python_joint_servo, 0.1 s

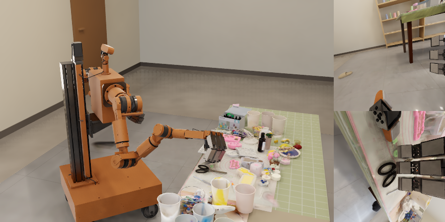R joints 86 -58 -27 -112 -14 38 6, 272 -965 15, -13 -21 -97, 53 81 -25, 28, tips -133 -58 126, -127 -88 124, -105 -117 124, -83 -142 111. L joints -93 -53 -114 79 -98 -133 -7, 425 432 -219, 93 -2 -36, 10 -95 31, 121, tips -132 37 143, -216 178 107, -192 209 104, -162 233 93. Torso joints 316. Base. Camera -610 -2298 860, 40 85 -34, 90 -43 0
right.servo_j([1.498, -1.010, -0.479, -1.948, -0.239, 0.659, 0.099])
right.gripper.move(0.028)
right.move_thumb(-0.133, -0.058, 0.126)
right.move_index(-0.127, -0.088, 0.124)
right.move_middle(-0.105, -0.117, 0.124)
right.move_ring(-0.083, -0.142, 0.111)
left.servo_j([-1.631, -0.923, -1.989, 1.371, -1.711, -2.322, -0.115])
left.gripper.move(0.121)
left.move_thumb(-0.132, 0.037, 0.143)
left.move_index(-0.216, 0.178, 0.107)
left.move_middle(-0.192, 0.209, 0.104)
left.move_ring(-0.162, 0.233, 0.093)
torso.move(0.316)
base.move(0.000, 0.000, 0.000)

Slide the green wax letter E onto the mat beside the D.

right.servo_j([1.495, -1.006, -0.476, -1.941, -0.236, 0.655, 0.101])
right.gripper.move(0.027)
right.move_thumb(-0.133, -0.059, 0.125)
left.move_thumb(-0.131, 0.037, 0.143)
left.move_index(-0.216, 0.177, 0.107)
left.move_middle(-0.192, 0.209, 0.105)
left.move_ring(-0.161, 0.233, 0.094)
base.move(0.000, 0.000, -0.001)
